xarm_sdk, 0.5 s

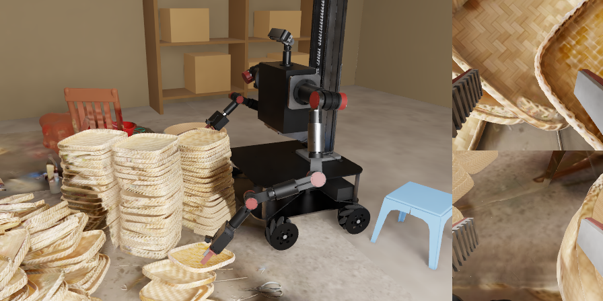R 303 -400 376, 76 0 -65, 0 -100 -1, 70. L 559 437 135, 63 -10 -77, -40 -89 -21, 66. Camera 943 1738 1088, -32 -88 -34, -94 34 0
right.set_servo_cartesian([303.4, -399.6, 375.7, -179.6, -49.1, -0.3])
right.set_gripper_position(850)
left.set_servo_cartesian([559.2, 436.9, 135.4, -164.7, -36.9, -33.4])
left.set_gripper_position(801)

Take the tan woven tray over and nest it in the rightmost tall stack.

right.set_servo_cartesian([303.4, -399.6, 375.7, -179.5, -49.0, -0.3])
left.set_servo_cartesian([590.5, 427.4, 84.1, -162.3, -39.0, -34.8])
left.set_gripper_position(352)
